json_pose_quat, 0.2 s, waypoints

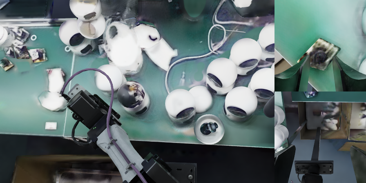R 279 -391 311, 49 -1 -87, -2 -100 0, 87. L 161 520 29, 34 40 -85, 76 -65 0, 36. Camera -2 215 1060, 23 19 -95, 4 -98 -18
{"right": {"position": [0.279, -0.391, 0.311], "rotation": [0.001, 0.968, -0.010, 0.251], "gripper": 0.087}, "left": {"position": [0.161, 0.520, 0.029], "rotation": [0.114, -0.875, -0.401, -0.247], "gripper": 0.036}}

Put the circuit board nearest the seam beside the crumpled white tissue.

{"left": {"position": [0.163, 0.523, 0.052], "rotation": [0.144, -0.852, -0.395, -0.314]}}
